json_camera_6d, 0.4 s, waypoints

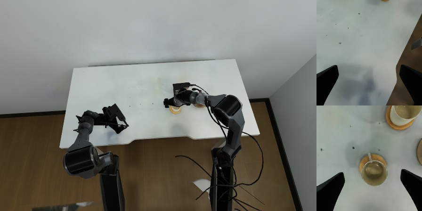R 108 -12 1123, -5 17 98, 99 -11 7, 100. L -207 78 1014, 47 7 88, 57 73 -37, 100. Camera 1072, -1 -46 -89
{"right": {"position": [0.108, -0.012, 1.123], "rotation": [-0.120, -0.979, 0.165, 0.992, -0.110, 0.068], "gripper": 0.100}, "left": {"position": [-0.207, 0.078, 1.014], "rotation": [0.669, -0.679, -0.304, 0.573, 0.731, -0.371], "gripper": 0.100}}

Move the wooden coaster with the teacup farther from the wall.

{"right": {"position": [0.112, 0.020, 1.187], "rotation": [-0.126, -0.976, 0.176, 0.991, -0.118, 0.060], "gripper": 0.100}, "left": {"position": [-0.208, 0.075, 1.015], "rotation": [0.672, -0.674, -0.307, 0.574, 0.736, -0.360], "gripper": 0.100}}
